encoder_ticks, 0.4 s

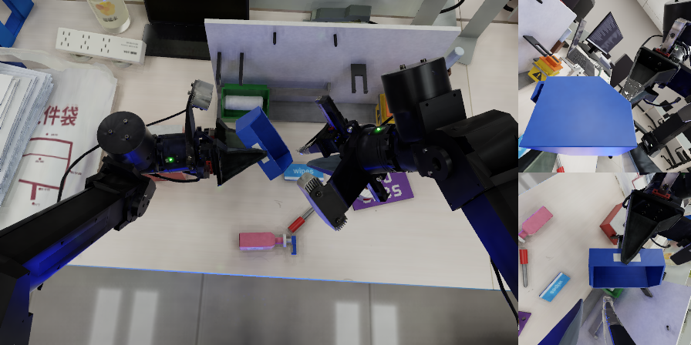R joints 25 101 99 -58 -31 -114, 365 -52 230, 16 65 -75, 52 59 62, 21. L joints -18 110 58 54 65 -46, 386 22 201, 14 -99 1, -68 -9 72, 54. Camera 162 13 759, 31 1 -95, 5 -100 1
2330,3196,3179,1390,1694,754,21,1839,3298,2712,2663,2788,1520,54

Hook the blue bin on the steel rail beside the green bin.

2329,3193,3171,1383,1683,755,21,1838,3297,2714,2683,2790,1520,42
